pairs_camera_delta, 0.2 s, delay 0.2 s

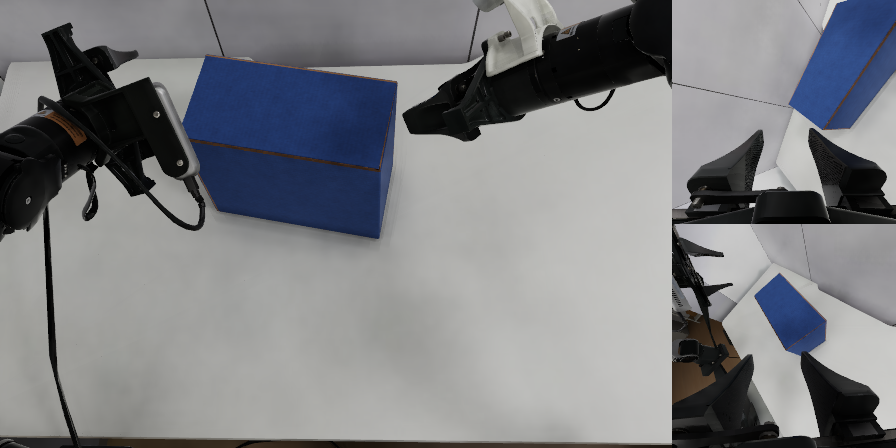R 95 -114 613, -68 11 72, 60 -48 64, 59. L -199 -137 654, 24 -50 83, 35 85 40, 59. Camera 851, -5 -40 -92

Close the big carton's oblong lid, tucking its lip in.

done
